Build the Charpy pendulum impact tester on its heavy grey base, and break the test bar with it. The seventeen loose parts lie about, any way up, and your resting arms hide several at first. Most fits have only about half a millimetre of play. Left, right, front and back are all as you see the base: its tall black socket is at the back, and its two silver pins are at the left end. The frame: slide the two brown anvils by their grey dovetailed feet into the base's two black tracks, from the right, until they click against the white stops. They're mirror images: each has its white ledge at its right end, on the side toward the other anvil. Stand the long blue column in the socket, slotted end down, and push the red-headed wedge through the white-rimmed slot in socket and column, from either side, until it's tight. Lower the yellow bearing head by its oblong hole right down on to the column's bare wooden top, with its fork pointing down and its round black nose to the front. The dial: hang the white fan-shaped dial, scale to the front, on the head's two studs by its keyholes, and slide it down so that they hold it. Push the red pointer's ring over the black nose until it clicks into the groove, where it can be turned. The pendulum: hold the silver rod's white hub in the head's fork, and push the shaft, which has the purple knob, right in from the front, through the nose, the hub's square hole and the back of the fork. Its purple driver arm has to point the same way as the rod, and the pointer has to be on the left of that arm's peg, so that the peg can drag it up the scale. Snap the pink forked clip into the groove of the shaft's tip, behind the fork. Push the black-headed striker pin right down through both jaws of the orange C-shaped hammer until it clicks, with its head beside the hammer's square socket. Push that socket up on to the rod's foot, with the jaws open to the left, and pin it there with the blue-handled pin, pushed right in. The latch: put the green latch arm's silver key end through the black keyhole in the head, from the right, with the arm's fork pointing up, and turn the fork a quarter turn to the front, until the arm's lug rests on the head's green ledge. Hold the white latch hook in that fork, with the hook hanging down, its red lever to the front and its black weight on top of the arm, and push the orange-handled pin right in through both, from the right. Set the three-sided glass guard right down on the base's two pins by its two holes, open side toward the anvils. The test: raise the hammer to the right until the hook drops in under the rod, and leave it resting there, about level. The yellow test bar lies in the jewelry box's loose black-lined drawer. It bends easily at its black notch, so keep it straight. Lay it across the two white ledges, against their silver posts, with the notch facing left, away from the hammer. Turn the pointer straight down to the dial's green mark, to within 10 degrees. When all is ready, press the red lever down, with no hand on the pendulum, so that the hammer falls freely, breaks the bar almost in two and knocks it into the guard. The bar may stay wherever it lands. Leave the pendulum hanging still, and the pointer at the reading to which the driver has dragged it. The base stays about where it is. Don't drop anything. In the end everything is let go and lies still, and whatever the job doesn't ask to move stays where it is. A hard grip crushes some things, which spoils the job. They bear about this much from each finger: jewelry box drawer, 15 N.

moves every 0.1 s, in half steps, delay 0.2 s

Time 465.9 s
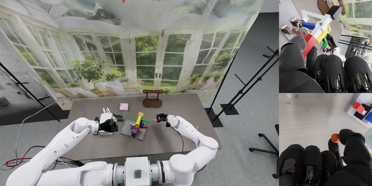C549 R537787407423561481491460409012e603712317 L445717360501586550600498500013e369661272

R514446473471502508492 L561514485489510511491
R513452487482502505492 L551514489491510510491
R509452488482502507492 L551520491494512508491
R505450474471502508492 L559526491492512506491
R507456486482502507492 L546522493494510504491
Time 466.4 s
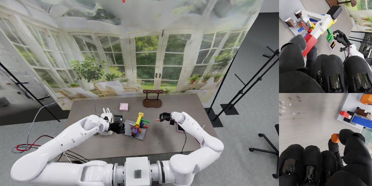C549 R542777401419552471492442419012e606707314 L457718357495589545599509494013e373654283

R507458486484502507492 L546526495494510502491
R505456474473502509492 L556530497494510500491
R505460486482502505492 L544526494494508500491
R501460488482502505492 L544526494494508500491
R497458474471502508492 L556532497494508498491
